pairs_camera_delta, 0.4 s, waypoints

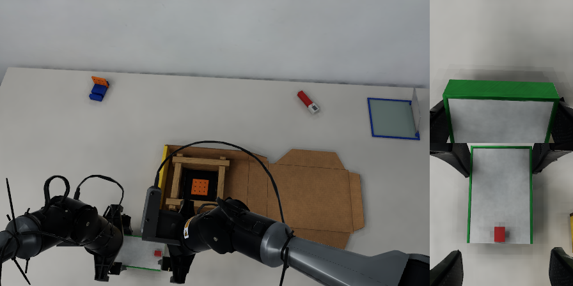R -92 199 701, -49 37 79, 8 -88 46, 57. L -194 225 764, 16 48 86, 8 -88 47, 67. Camera 821, 0 -46 -89

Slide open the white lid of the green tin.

R: position x=+0 y=+1 z=+2 rotation rx=+0.3 ry=-0.1 rz=+0.4 grip=+1 | L: position x=+3 y=+3 z=+12 rotation rx=+0.3 ry=+0.2 rz=-0.2 grip=-11
